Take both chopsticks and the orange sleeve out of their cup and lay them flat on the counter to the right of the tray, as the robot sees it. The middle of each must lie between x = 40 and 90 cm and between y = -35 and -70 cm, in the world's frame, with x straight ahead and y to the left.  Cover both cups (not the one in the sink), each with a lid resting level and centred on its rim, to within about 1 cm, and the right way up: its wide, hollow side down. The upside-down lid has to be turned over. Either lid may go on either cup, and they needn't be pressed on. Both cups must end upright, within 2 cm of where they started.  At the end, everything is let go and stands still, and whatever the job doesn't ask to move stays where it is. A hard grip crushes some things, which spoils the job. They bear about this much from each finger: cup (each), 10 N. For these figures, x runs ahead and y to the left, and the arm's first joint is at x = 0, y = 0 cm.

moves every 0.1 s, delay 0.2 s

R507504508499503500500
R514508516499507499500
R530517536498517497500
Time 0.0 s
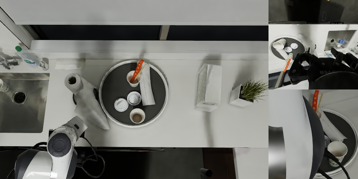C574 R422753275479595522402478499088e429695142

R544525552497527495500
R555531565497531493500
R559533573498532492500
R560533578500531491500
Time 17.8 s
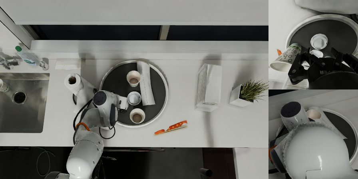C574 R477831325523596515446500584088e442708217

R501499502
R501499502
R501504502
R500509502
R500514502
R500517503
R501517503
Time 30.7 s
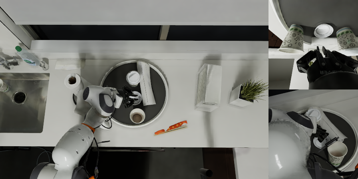C574 R500823329574567509488500599021e428715226

R503514498
R502505501
R501501503
R499500504
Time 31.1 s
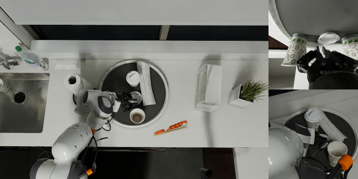C574 R500830326576564507491501600021e426718229

R499500504
R499500503
R499501503
R500502502
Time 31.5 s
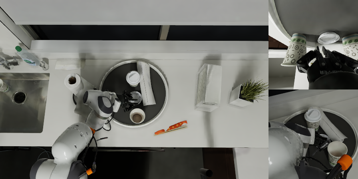C574 R500829327576564507490500600021e426718229

R500502501
hold
hold
hold
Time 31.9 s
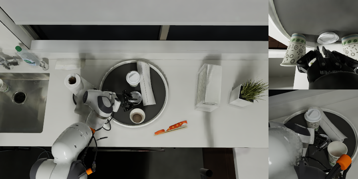C574 R500829327577564507490501600021e426719230

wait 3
R499502496
R499505492
R498511490
R498516489
R497517490
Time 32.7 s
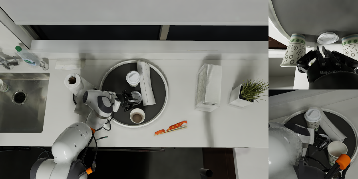C574 R500830327577563507490500600021e426719230

R497515492
R497513494
R497512495
R497511495
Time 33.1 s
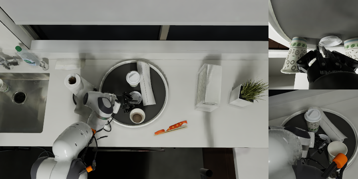C574 R501834325577563507491501600021e426721231

R497510495
R497509496
R498508496
R498506497
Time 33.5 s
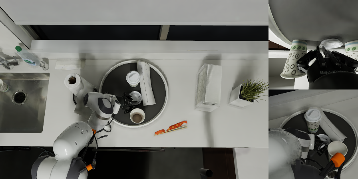C574 R500837325577563507491501600021e425722232

R498504497
R498503497
R498502497
R498502497
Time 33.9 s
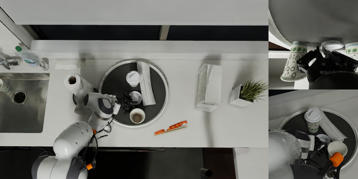C574 R500838325577563506491501600021e425722233

R499502497
R499501496
R500500497
R499500497
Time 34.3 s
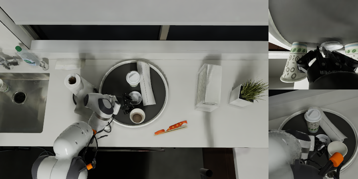C574 R500838325577564507490501600021e425722233

R499500497
R499500497
R499500498
R499500498
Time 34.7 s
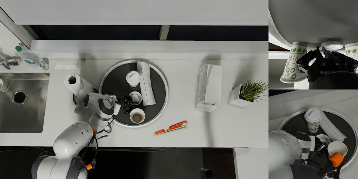C574 R500838325577564507490500600021e425722232

R499500498
hold
hold
hold
hold
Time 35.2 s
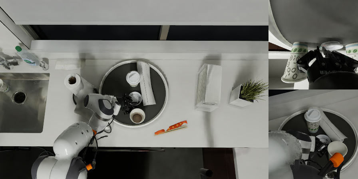C574 R500838324577564507490501600021e425722232

hold
R499500501500500500480
R499500501500500500480
R499500501500500500482
R500500501500500500492
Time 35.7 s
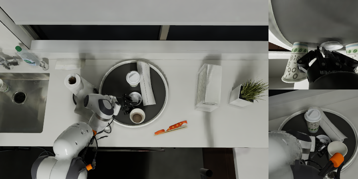C574 R500838324577564507490501600008e425722232

hold
hold
hold
hold
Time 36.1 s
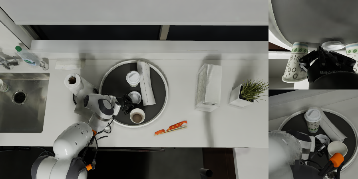C574 R500838324577564507490501600003e425721232

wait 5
R498494501
R495487502
R487476503504503508498
R480465503508506515498
R472459501514510528498
R467458499518512537498
R465462497521513544498
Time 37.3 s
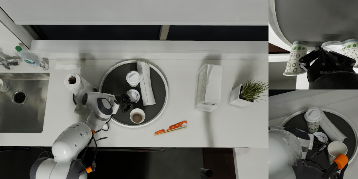C574 R494832327570571509496491600003e428717227

R464468495523514547498
R463476494524515547498
R461483495525515547498
R464491495522514542498
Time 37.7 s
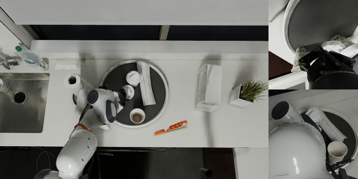C574 R483822329533592521521471593003e436707217

R474495495517510532498
R478497495516510529498
R484498496513508522498
R483499497514509524498
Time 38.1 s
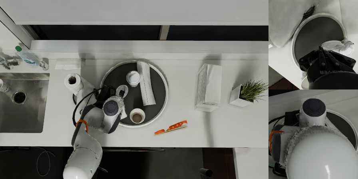C574 R473820329499593538546467582003e442703209

R486500498512508521498
R484500499514509525498
R488500499512508521498
R485503500514509526498
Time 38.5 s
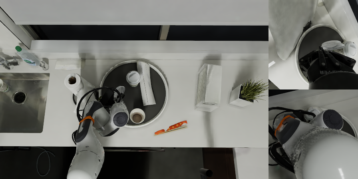C574 R467819329482584551561469573003e446703207

R487504502512507522498
R483506505517510529498
R481510507519512534498
R479514508522514539498
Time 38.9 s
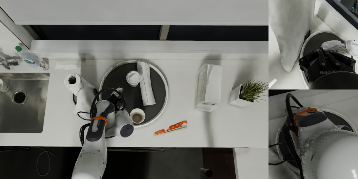C574 R462819329468571563574477563003e450703206

R485519507520513535498
R491523507517512529498
R497523508512508518498
R499521508507506510498
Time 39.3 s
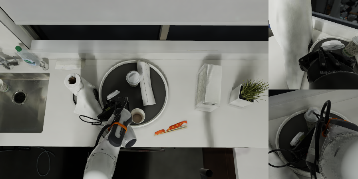C574 R454823329456543579586496551003e457707207

R502517509504504505498
R504514510503503502498
R506508510503503501498
R507505510503503501498
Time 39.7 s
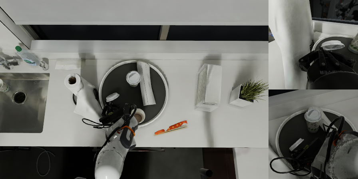C574 R452830328455537581587501549003e463711210

R507503510503503501498
R508501510502503501498
R508501509502503501498
R508501509502503501498
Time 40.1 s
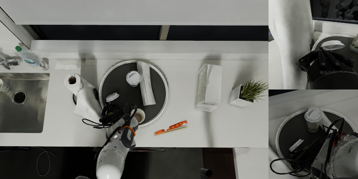C574 R452831329455537581587500548003e464713211

R506502507
R504503505
R503503502
R502502501
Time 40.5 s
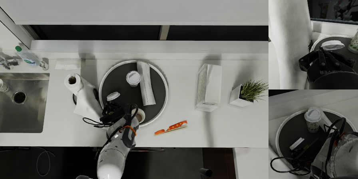C574 R453831331456535583589500546003e465713211

hold
hold
hold
R499498499
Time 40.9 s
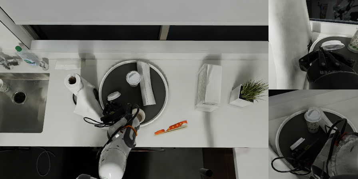C574 R454832331457534583589500546003e466714212

R499499499
R499499499
R499499499
R499498499
R500498499
R500498499
R500498499
R500498499
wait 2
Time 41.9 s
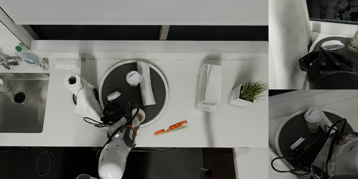C574 R454831331457534583589500546003e465714212

R499500498
R499501498
R499501498
R499504498
R499507498
R500506498500500500516
R500505499500500500516
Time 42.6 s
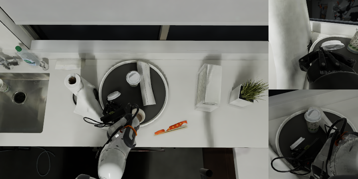C574 R454831331457535583589500546002e465714212

R500504500500500500515
R499504501500500500505
R499503501
R499503501
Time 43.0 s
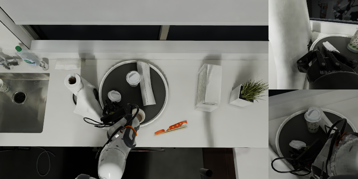C574 R454832331457535583589500546019e465714212

R500503501
R500503501
R500503501
R500503501
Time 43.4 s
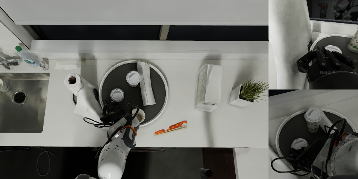C574 R454832331457535583589500546019e465714212

R501502501
R502501499
R504500496
R507500491
R508499486
